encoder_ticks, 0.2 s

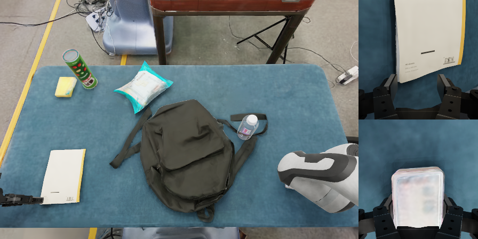R joints -21 12 -9 -159 10 170 113, 320 -450 22, 0 0 -100, 28 96 0, 53. L joints 11 26 43 -135 -40 115 41, 260 513 51, 0 -57 -82, 0 -82 57, 50. Camera 207 -12 867, 40 0 -92, -3 -100 -1
1811,2183,1947,242,2158,3986,3329,53,2176,2344,2539,510,1590,3352,2520,50

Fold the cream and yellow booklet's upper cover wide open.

1811,2183,1947,242,2158,3986,3329,12,2176,2346,2539,513,1589,3349,2519,50
